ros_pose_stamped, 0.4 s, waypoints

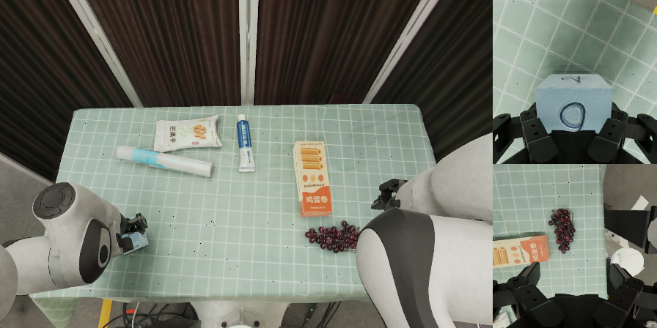R 331 -258 306, -1 2 -100, -100 4 1, 85. L 324 306 55, -1 -2 -100, -46 89 -1, 64. Camera 209 -21 874, 39 3 -92, 7 -100 0
right_pose: {position: {x: 0.3312, y: -0.2578, z: 0.3057}, orientation: {x: -0.691, y: 0.722, z: 0.010, w: 0.005}}
right_gripper: {position: 0.0849}
left_pose: {position: {x: 0.3243, y: 0.3056, z: 0.0549}, orientation: {x: 0.236, y: -0.972, z: 0.008, w: 0.007}}
left_gripper: {position: 0.0642}

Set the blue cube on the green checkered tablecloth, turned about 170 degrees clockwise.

left_pose: {position: {x: 0.3362, y: 0.3065, z: 0.0369}, orientation: {x: 0.189, y: -0.982, z: 0.003, w: 0.002}}
left_gripper: {position: 0.0240}
